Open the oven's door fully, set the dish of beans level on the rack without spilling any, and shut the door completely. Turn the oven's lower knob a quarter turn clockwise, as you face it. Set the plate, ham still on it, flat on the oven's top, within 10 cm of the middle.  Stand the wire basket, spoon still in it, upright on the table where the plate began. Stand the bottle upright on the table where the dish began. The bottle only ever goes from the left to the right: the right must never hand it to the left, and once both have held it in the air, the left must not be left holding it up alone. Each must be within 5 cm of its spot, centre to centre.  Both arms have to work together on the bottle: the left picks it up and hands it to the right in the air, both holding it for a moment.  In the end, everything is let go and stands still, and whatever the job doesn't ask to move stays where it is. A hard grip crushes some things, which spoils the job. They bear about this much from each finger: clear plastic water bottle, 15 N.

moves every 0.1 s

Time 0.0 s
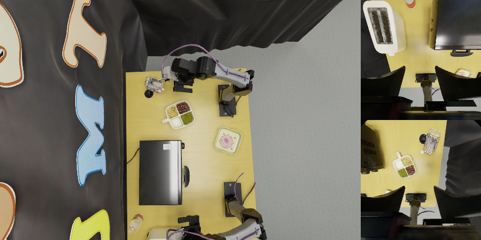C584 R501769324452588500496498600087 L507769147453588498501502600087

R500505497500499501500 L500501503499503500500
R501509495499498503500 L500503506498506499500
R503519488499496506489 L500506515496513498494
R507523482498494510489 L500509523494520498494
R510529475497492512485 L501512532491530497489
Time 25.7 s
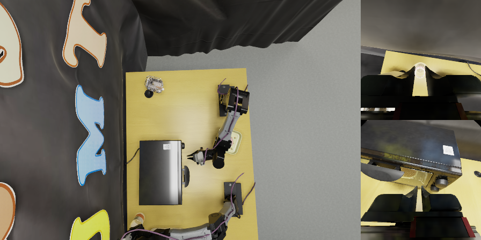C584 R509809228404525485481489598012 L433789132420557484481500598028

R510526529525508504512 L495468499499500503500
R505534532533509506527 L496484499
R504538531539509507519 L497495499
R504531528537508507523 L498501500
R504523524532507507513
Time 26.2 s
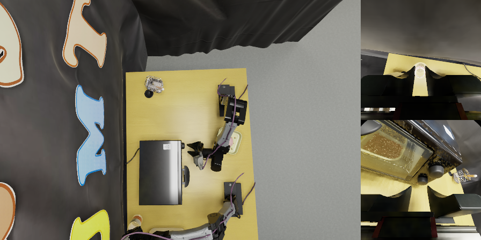C584 R509823239403523507493446584050 L432784132419556484481500598028

R504513517523505507512 L498498500
R504507511516503506505 L498498500
R505502507509502504500
R506500504506501503500
R506501502502500503500
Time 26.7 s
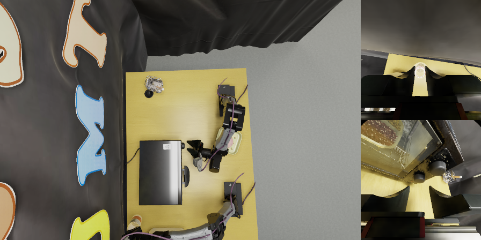C584 R508825242403517515500432573058 L432784132418556484481500598028

R506502501
R507503502
R507504503
R506504503
R504504504
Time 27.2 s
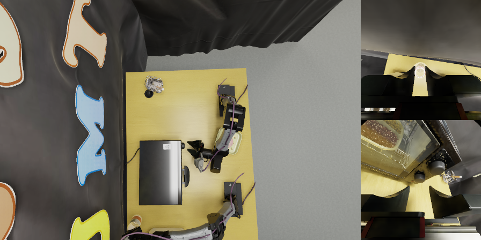C584 R509825242402515515501433574058 L432784131418556484481500598028

R503504505
R502503504
R501502502
hold
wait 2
L500500500500500501495
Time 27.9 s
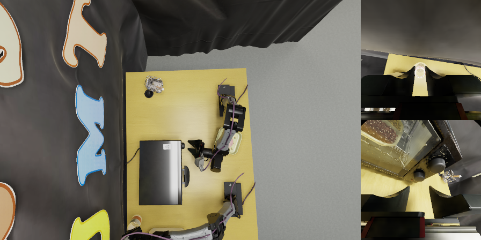C584 R510826243402515515501432573058 L432784131418556484481500598027

L501500500500500500495
hold
L501500500500500500506
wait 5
R495501499
R491500499
R485500499
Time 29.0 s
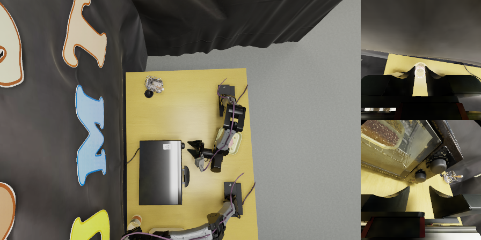C584 R509826241402514513501435576058 L432784131419556484481500598027

R482500501504500498500
R481501503506500497500
R483502503506499497500
R489502502505498497500
R493502502505498497500
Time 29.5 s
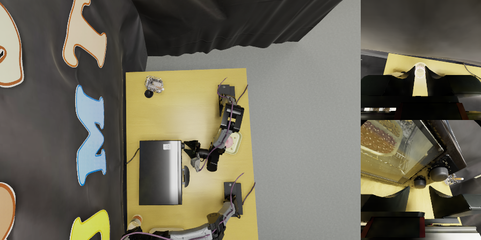C584 R504826242402514514501433574058 L432784132419556484481500598027

R496502501503499498468
R496501499501499498468
R496501499500500499482
R496502498499499498491
R496502498499499498491
R496502498499499498491
R496502498495499498490
R496501498492499498490
R496501499481499498490
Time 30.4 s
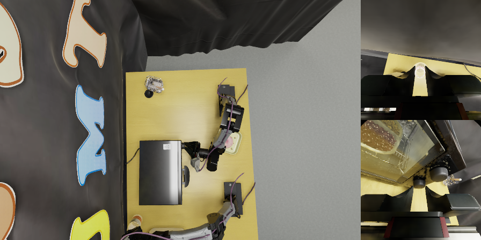C584 R504825242402514515501432573035 L432784132419556484481500598027

R496501499471499498490
R496501500461499498490
R496501500456499498490
R496501500454499497490
R496501500454499497490
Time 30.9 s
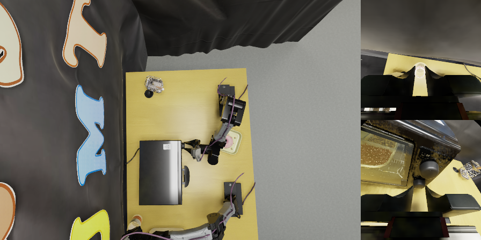C584 R504825243402518506501473596035 L432784132419556484481500598027

R496502500454499497490
R496502500455499497490
R496502500455499496490
R496502500456499496490
R496503500456499496490
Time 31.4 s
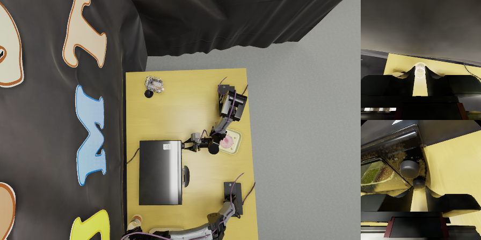C584 R504825244402518494500530595035 L432784132419556484481500598026

R496503500456499497490
R496503500459498497490
R496503499462499497490
R496503499471499497490
R496503499479500497490
